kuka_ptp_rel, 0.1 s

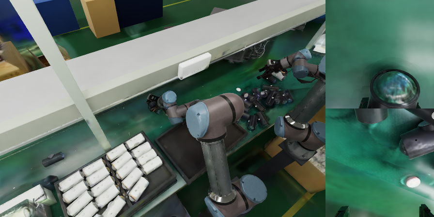R joints 40 -82 123 -137 -53 -79, 532 -450 137, 53 32 -78, -51 86 1, 88. L joints 83 -53 104 -172 -83 -10, 739 344 28, 52 5 -85, -9 100 0, 54. Camera 48 709 1030, 52 -32 -79, -52 -85 0

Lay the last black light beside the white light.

R: PTP_REL {A1 2.74, A2 0.18, A3 0.01, A4 -0.13, A5 0.66, A6 -0.17}
R: GRIP(87.3)
L: PTP_REL {A1 0.37, A2 -1.39, A3 0.19, A4 0.73, A5 -0.89, A6 1.42}
L: GRIP(13.6)
